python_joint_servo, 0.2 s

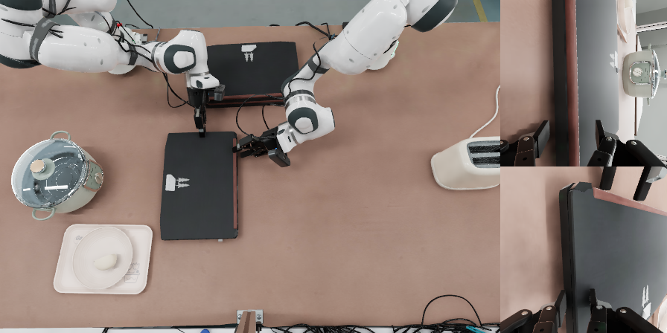R joints -17 58 69 -145 -123 101 46, 351 -165 38, 70 2 -72, 72 1 70, 31. L joints -25 44 -20 -112 -125 145 80, 434 -28 41, 15 -88 -45, 1 -45 89, 57. Camera 854 30 1052, -34 -1 -94, 1 100 -2
right.servo_j([-0.303, 1.004, 1.213, -2.533, -2.142, 1.754, 0.808])
right.gripper.move(0.031)
left.servo_j([-0.441, 0.766, -0.357, -1.951, -2.188, 2.530, 1.390])
left.gripper.move(0.057)

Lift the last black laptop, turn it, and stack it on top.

right.servo_j([-0.297, 0.974, 1.217, -2.544, -2.147, 1.737, 0.824])
right.gripper.move(0.000)
